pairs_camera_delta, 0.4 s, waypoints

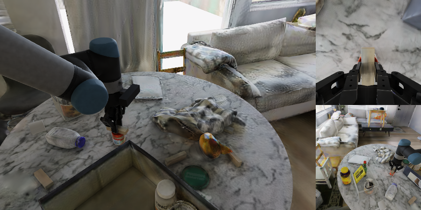R -144 73 747, 1 81 58, -35 55 -76, 23. Camera 572, 0 -81 -58

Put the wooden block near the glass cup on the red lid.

position x=+0 y=+2 z=+1 rotation rx=+0.0 ry=+0.3 rz=+0.2 grip=-8
